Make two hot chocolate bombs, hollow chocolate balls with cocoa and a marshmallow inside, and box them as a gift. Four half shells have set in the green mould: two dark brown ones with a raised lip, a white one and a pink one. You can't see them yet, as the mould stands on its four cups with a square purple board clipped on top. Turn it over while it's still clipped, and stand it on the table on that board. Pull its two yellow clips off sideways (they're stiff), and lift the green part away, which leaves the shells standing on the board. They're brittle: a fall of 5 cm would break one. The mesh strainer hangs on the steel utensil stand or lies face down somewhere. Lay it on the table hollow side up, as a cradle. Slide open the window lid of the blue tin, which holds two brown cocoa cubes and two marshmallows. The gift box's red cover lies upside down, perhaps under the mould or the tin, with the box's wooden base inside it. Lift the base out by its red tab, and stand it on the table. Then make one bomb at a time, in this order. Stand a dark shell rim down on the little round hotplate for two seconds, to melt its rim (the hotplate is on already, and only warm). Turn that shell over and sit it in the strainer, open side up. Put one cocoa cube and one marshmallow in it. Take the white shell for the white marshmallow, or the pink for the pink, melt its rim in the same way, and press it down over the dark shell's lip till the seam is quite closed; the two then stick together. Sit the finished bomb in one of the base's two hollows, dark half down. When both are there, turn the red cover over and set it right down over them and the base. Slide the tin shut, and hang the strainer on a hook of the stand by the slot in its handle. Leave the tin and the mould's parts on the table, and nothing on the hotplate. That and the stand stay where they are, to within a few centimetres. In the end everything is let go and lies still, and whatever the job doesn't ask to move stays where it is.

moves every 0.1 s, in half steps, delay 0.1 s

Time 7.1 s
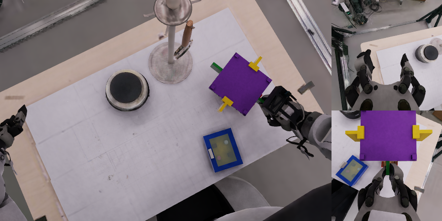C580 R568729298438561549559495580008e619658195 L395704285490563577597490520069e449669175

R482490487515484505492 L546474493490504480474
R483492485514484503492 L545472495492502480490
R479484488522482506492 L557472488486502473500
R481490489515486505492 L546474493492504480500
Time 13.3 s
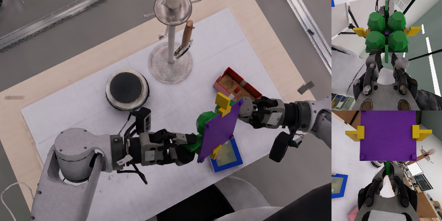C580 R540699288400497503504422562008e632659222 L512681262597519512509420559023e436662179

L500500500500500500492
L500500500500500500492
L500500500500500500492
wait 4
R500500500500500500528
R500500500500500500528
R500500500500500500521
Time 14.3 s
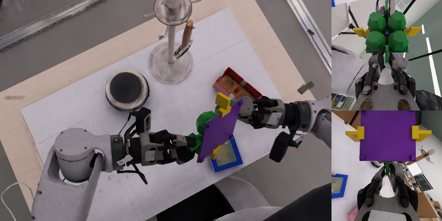C580 R540698288400497503505422562022e632659222 L512681262597519512509420559008e436662179

R500500500500500500505
hold
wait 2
R530502499
R560504496
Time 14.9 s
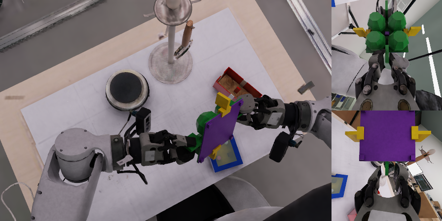C580 R541698287400496503505422562035e632658222 L512681262597519512509420559008e436662179

R563510498
R546510502489510490500 L491518496513502509492
R536508504479520483500 L483538494530506517492
R532506502476522481495 L477548489532508522492
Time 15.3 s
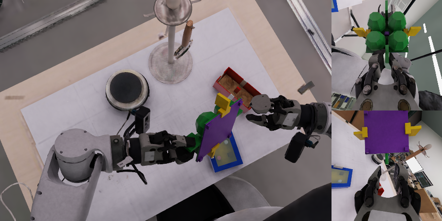C580 R551699288400500508505425566035e636654219 L511683262597522512512416553008e435662179

R528506502474522481495 L475550488530508521492
R524506505475524479500 L475548488532508522492
R523506507475524479500e517458461 L475550488532508522492
R523506507474522481500e512462466 L474548489532508520492
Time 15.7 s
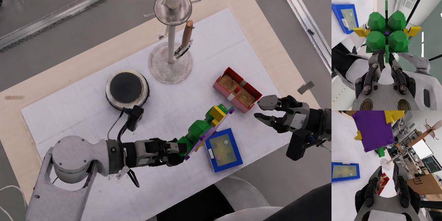C580 R556701290404517523507437577031e639646210 L506693261593533514528409530008e432660177

R522506504474522481500 L474548489532508520492
R522506509477524480500 L475550488532506522492
R521506508477522480500 L475548488530506521492
R520506510476522481500 L476546486531508519492
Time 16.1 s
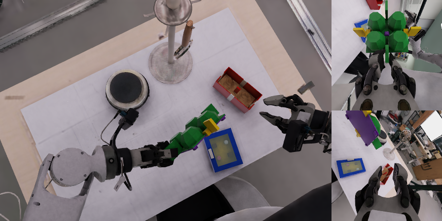C580 R561702291413536533513451586031e640641203 L501702259588543518543410505008e430658174

R521506512476524481500 L475548488532506520492
R521508512476524481500 L475548488532506520492
R519508511476522481500 L476546486531508519492
R516508512477522480500 L478546487530508521492
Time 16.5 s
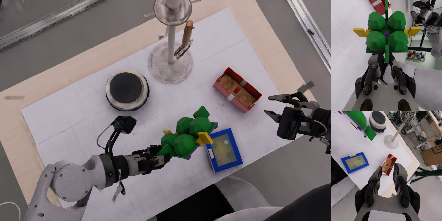C580 R565705293425555538522466592031e637641198 L496711258583550525555419481008e429657169

R515508514478524481500 L477546489532506522492
R514508513477524482500e499514515 L478546487532506520492
R512512512477522482500e505516527 L476546486532508520492
R508516506477518480500 L476548486531508519492
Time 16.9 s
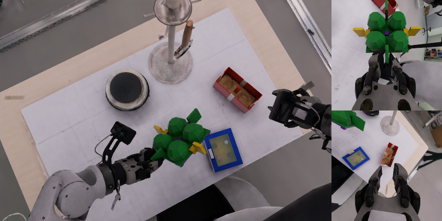C580 R569707295440570539534478592031e635645198 L492719256577555533564433462008e428656165

R507514508476520481500 L476548486531506519492
R505514507477520482500 L478548487531506519492
R505516504477520482500 L478548485531508519492
R502518501476520481500 L478550487532508520492
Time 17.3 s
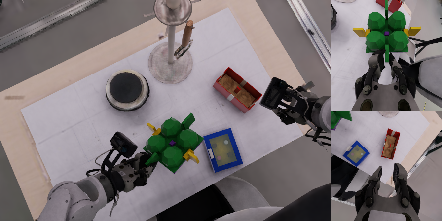C580 R572712295459586532547490588031e634651206 L487729255570557543570458443008e429656160

R502518501476522481500 L478550485532508520492e518510477
R500518500477522482500 L483550485531508519492e520510481
R499520497477520482500 L485548490531506518492
R498520495476520481500e504512582 L487550494531506518492
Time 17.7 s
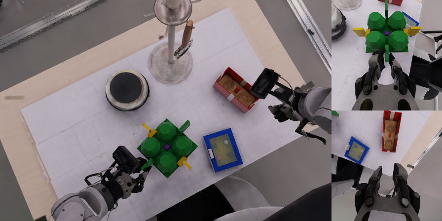C580 R574716294477595520561498579031e631658217 L482738253564555553571485431008e432658157

R496518494476520481500e521490604 L493552492531508518492
R504534482480514481500 L499552493517504511492
R504548469486510484500 L501552494
R502556450491506491500e515484510 L500532500
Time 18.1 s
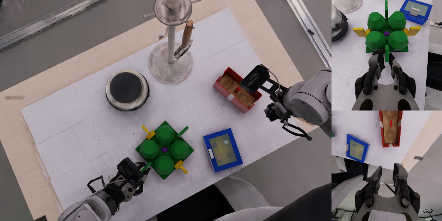C580 R573721290490599508572502570031e632659230 L481748251561552560569503428008e435660158

R506554447e528472498 L499516502
R515556443 L499510502
R512540457 L501506503
R481518462
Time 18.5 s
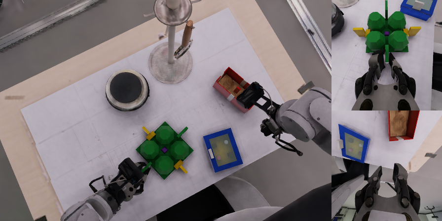C580 R574731281492600506573501569031e635656230 L481752251561552560569503428008e437662160

R450502466e491510527
R444498468e493506537
R448496475
R443496472
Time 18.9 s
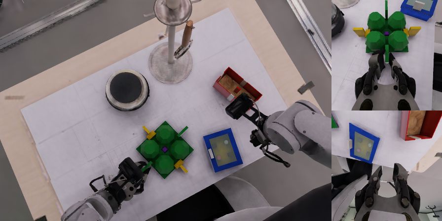C580 R566733275493600505573501568031e633658233 L481752252561552560569503428008e437662161

R431496464
R450496475e481514529
R451500474e481512535
R447504476
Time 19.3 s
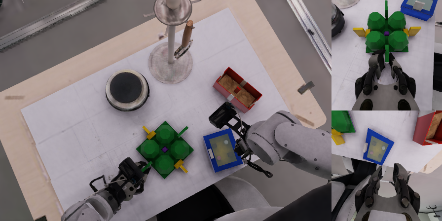C580 R555732269493600505573502568031e627663236 L481752252561552560569504428008e437662161

R434506466
R451502474
R451506474e469514532
R445514471e462514546
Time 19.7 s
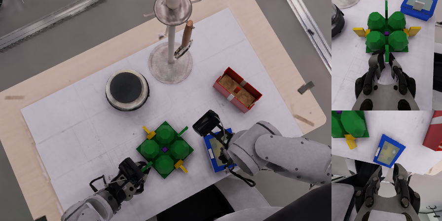C580 R544733264493600505573502568031e620668239 L481752252561552560569504428008e437662161

R438516467
R457510479
R456512481
R446520474
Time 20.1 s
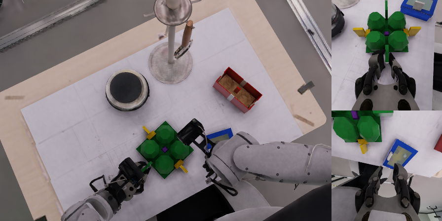C580 R534735259493600505573502568031e612670247 L481752252561552560569504428008e437662161

R440522468
R456516476
R463512480
R467512482
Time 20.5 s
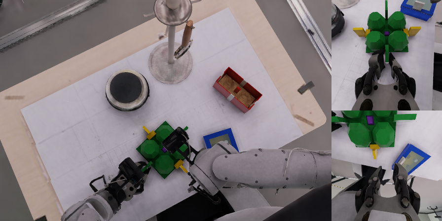C580 R524739254493600505573502569031e603673247 L481752252561552560569504428008e437662161

R468512480
R474510485e475512474
R478508489e479510474
R484506488
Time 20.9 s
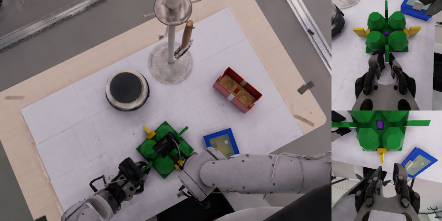C580 R519741251493600506572501569031e597675245 L481752252561552560569504428008e437662161

R488506488
R489506490e486506478
R487506491e486508473
R487506489
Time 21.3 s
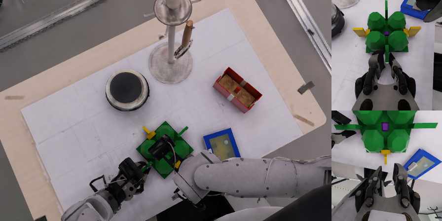C580 R516742250492600506572501569031e595677242 L481752252561552560569504428008e437662161

R493504492
R497502496e497502483
Re499502484
hold
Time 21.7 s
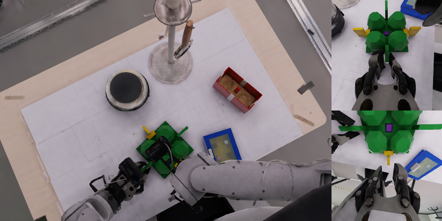C580 R514743249492600505573502569031e593677240 L481752252561552560569504428008e437662161

hold
Re501502489
Re501502489
hold
hold
Re501502489
Re501502489
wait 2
Re501502489
R504530500
R508556502
R510556498
R505544498
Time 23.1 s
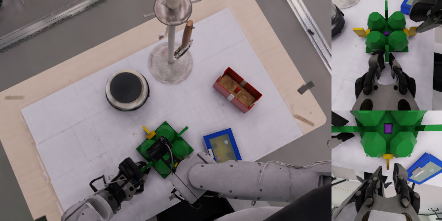C580 R515749249492600506572502569031e593677239 L481752252561552560569504428008e437662161

R501522498499500497469e490504480
R502508496499502497469e494502484
R498502495498502499482
R502502496498500499493
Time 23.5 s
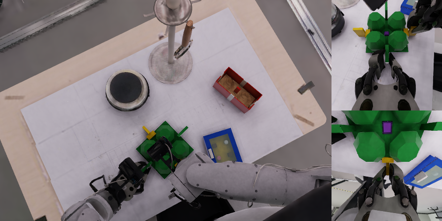C580 R515753249493600506573501569008e591678236 L481752252561552560569504428008e437662161

R502502496498500499493
R501502498500500500493
R508502493
R512502488
R519502480
R523504476
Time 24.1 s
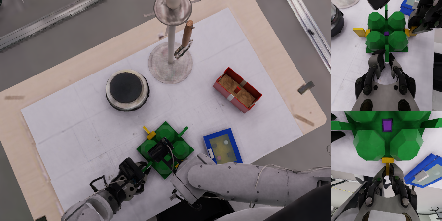C580 R516753248493600506573501568008e593678235 L481752252561552560569504428008e437662161

R523504476e519498471
R521504479e516498468
R512502484498502499521
R504500493498500499521
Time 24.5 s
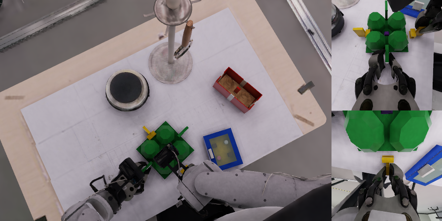C580 R520754244493600506573501569009e596677231 L481752252561552560569504428008e437662161

R500500500498500499516
hold
hold
hold
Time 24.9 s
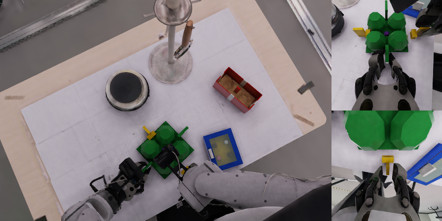C580 R520754244494600505573501569027e596677231 L481752252561552560569503428008e437662161

hold
R501488498
R501474498
R500456500
R503444499
R500462500e507498486
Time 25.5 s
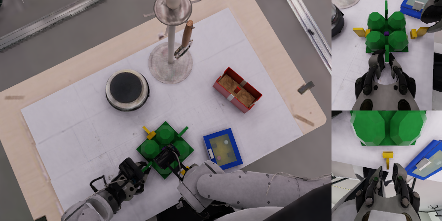C580 R520747243494600504573501568027e597677231 L481752252561552560569503428008e437662161

R499488502e503500481
R501500494
hold
hold
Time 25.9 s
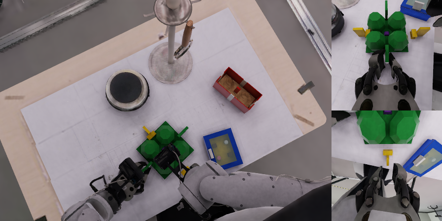C580 R520744244494600505573501569027e597677231 L481752252561552560569503428008e437662161

hold
R481500520
R459498542
R454496549
R455492551
R454492558
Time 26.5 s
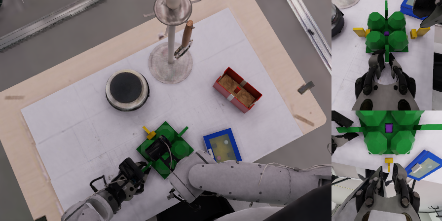C580 R513744249493600503573503568027e590678238 L481752252561552560569503428008e437662161

R450490567
R461492543501500498500
R460492541e458490535
R455494551e450490525
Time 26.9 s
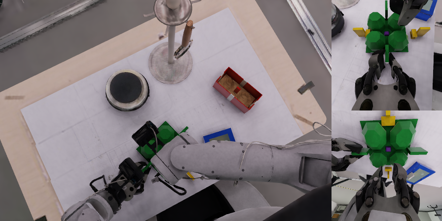C580 R505742259495600504573501568027e582676250 L481752252561552560569503428008e437662161

R448492557
R460492541
R459496542
R452502548498500499500
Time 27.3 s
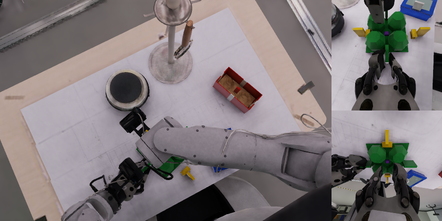C580 R496742268495600504573501569027e572673254 L481752252561552560569503428008e437662161

R445500558
R459498542
R470522530e463482516
R474550525e457480510
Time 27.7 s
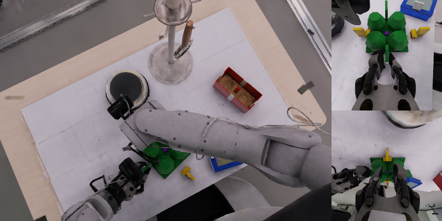C580 R489742276495600503573501569027e563670257 L481752252561552560569503428008e437662161

R486546524
R493534510
R496532505
R499522502498500499472
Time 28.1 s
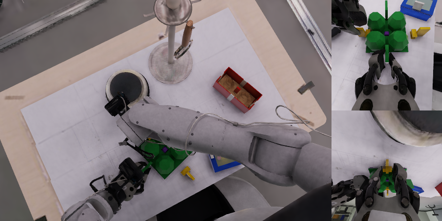C580 R485751280495600504573501569027e557668257 L481752252561552560569503428008e437662161

R501508498498500499472
R501502498498500499485
R500500500500500500493
R500500500500500500493
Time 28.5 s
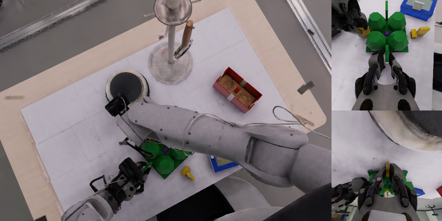C580 R485753280495600503573501569008e555667257 L481752252561552560569503428008e437662161

R500500500500500500493
R496500505
R490500511
R484500519
R479500525
R481500522
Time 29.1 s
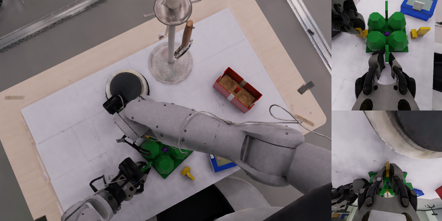C580 R483754282496600502572502569008e552665258 L481752252561552560569504428008e437662161

R481498520
R488498512500500500521
R495498506500502500521
R497500501502502501516
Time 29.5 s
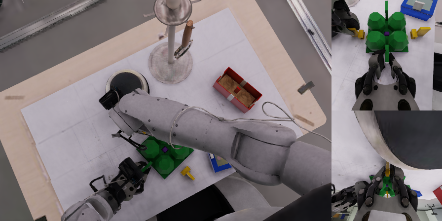C580 R480754285496600502572501569011e547662258 L481752252561552560569504428008e437662161

hold
hold
hold
hold
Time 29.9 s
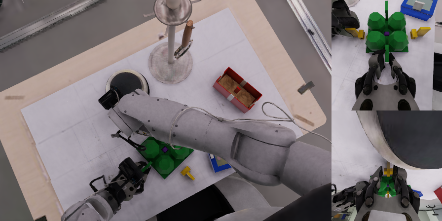C580 R480753285495600503573501568027e548663258 L481752252561552560569504428008e437662161

R501478503
R502454501
R509436509506492510500
R520430514514484518500e598526537
R540438522519482520500e617522539
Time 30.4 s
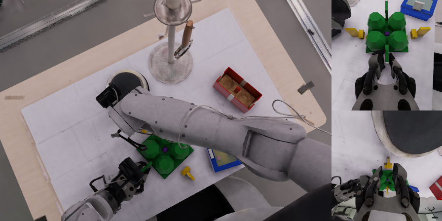C580 R480743286491599506571503571027e556665261 L481752252561552560569504428008e437662161

R551444527521480521500
R556448527518482522500
R556448527518482522500
R536470518510490512500
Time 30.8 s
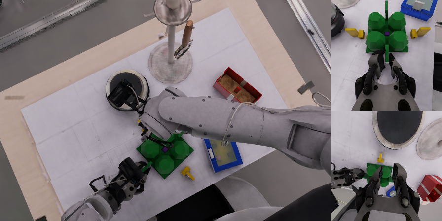C580 R487733290475596516561503579027e576668266 L481752252561552560569504428008e437662161

R517492506e524494510
hold
hold
hold
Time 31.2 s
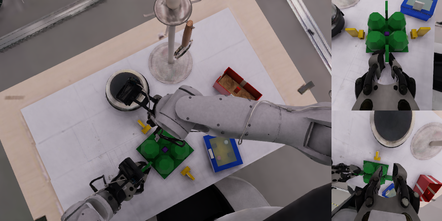C580 R492729292470594518557502582027e584668268 L481752252561552560569504428008e437662161

hold
hold
R508482511512502512517 L500494500
R516466521521502526517 L500486500
R530464521524502528510 L500470500
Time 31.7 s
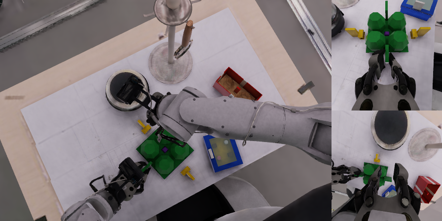C580 R491727293466591522558502582034e586668268 L481752252560552560569504428008e437662160

R533464523524504528500 L504458502
R531462519523504527500 L500432504504496495492
R532464520523504527500 L494416504504492495492
R527470518520504523500 L469434500504486497492
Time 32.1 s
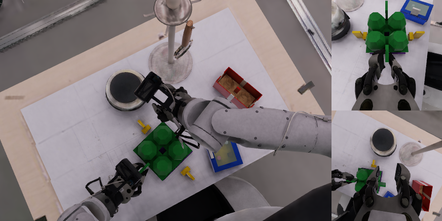C580 R496717299446574540559500581044e603667263 L479744250558553561571503429008e434658155

R527478513516502517500 L447460494504482497492
R522478513514502516500 L436476489503480499492
R515488510509502509500 L462480495504488497492
R514488507509502509500 L463488498504488497492
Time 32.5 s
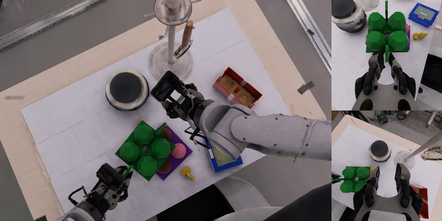C580 R500712302437561549561498580044e613665258 L468738248550554568579504439008e430652148

R514476513513502515500 L448492497504482497492
R520478514514502516500 L431500491502478496492
R515488510508502511500 L456498494502486496492
R514490507508502511500 L458504495503486499492
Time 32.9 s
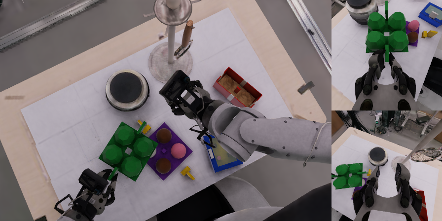C580 R502708304432549555562497579044e618664256 L457738246542553574586504449008e429649145

R514478513514502516500 L448508497504482497492
R518478513514502516500 L436516491503478499492
R516490508509502509500 L457506497503486499492
R517488511510502512500e513500478 L470520498504486497492
